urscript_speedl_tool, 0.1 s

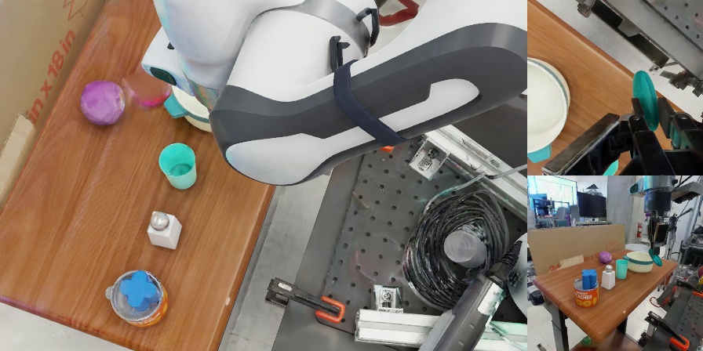R -5 740 306, 14 99 -6, 33 -10 -94, 21. Camera 870, 0 94 34, 100 0 0

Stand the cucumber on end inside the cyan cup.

speedl(in_tool([-0.096, -0.043, -0.048, 0.01, -0.45, -0.11]), a=5)
rq_move(255)
